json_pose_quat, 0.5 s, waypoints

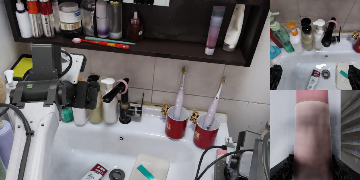R 289 -227 24, 53 1 -85, 1 -100 -1, 51. L 274 228 303, 84 -2 -54, -2 -100 0, 94. Camera -252 0 717, 80 11 -59, 16 -99 3
{"right": {"position": [0.289, -0.227, 0.024], "rotation": [0.006, -0.962, -0.005, -0.274], "gripper": 0.051}, "left": {"position": [0.274, 0.228, 0.303], "rotation": [0.006, 0.879, -0.010, 0.477], "gripper": 0.094}}

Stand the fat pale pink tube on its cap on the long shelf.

{"right": {"position": [0.275, -0.182, 0.120], "rotation": [0.120, -0.932, 0.041, -0.338], "gripper": 0.045}, "left": {"position": [0.305, 0.141, 0.303], "rotation": [0.053, 0.721, -0.241, 0.647], "gripper": 0.082}}
